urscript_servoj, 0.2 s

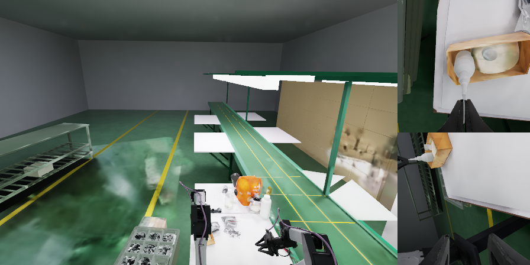R joints -14 61 25 -38 -60 21, 201 -130 118, 35 81 -48, -24 -42 -88, 32. L joints -8 114 100 -76 0 -8, 375 182 131, 0 1 -100, 1 -100 -1, 1. Camera -575 336 1035, 95 -15 -28, -16 -99 0
servoj([-0.2520, 1.0729, 0.4400, -0.6592, -1.0488, 0.3743]) # right
rq_move(165) # right
servoj([-0.1362, 1.9879, 1.7375, -1.3261, -0.0073, -0.1366]) # left
rq_move(253) # left

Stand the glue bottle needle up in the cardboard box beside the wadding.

servoj([-0.1350, 2.0137, 1.7363, -1.3293, -0.0038, -0.1353]) # left
rq_move(255) # left
